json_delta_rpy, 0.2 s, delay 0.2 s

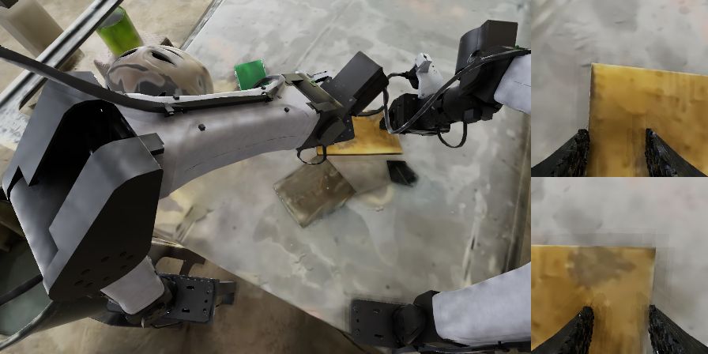R 387 -208 59, 30 33 -90, 17 -94 -29, 42. L 357 -60 73, 50 -12 -85, 17 -96 24, 42. Camera 53 0 552, 36 9 -93, 11 -99 -6

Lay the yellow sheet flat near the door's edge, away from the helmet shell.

{"right": {"position": {"x": -1.4, "y": -4.0, "z": -0.4}, "rotation": {"roll": -0.2, "pitch": 0.2, "yaw": -0.6}}, "left": {"position": {"x": -1.4, "y": 0.3, "z": -3.7}, "rotation": {"roll": 0.7, "pitch": 0.3, "yaw": -0.1}}}
